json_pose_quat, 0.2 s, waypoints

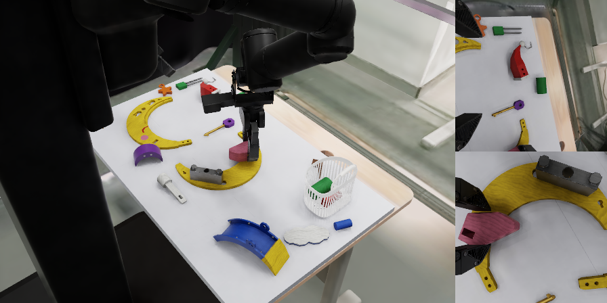R 309 -10 27, 0 0 -100, 48 88 0, 51. L 244 267 177, 55 -15 -82, -26 -97 0, 107. Camera -320 -720 898, 45 58 -68, 79 -61 0
{"right": {"position": [0.309, -0.010, 0.027], "rotation": [0.002, 0.249, 0.969, -0.001], "gripper": 0.051}, "left": {"position": [0.244, 0.267, 0.177], "rotation": [0.041, 0.946, -0.125, 0.298], "gripper": 0.107}}

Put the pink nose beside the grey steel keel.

{"right": {"position": [0.310, -0.011, 0.027], "rotation": [0.002, 0.248, 0.969, -0.001], "gripper": 0.068}, "left": {"gripper": 0.108}}
